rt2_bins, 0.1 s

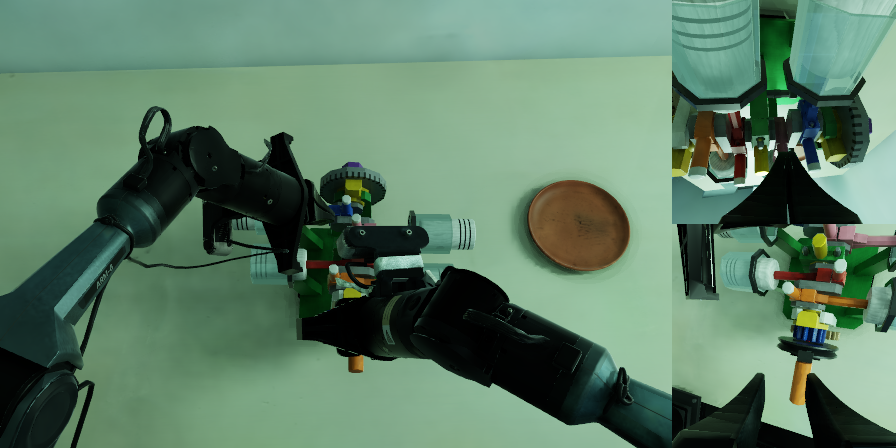R 214 -6 211, 27 32 -91, 11 -95 -30, 31. L 363 33 173, 14 -55 -82, 99 7 12, 0. Camera 18 12 855, 44 0 -90, -2 -100 -1

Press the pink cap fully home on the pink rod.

0 126 127 126 130 129 124 172 128 128 128 128 128 128 255
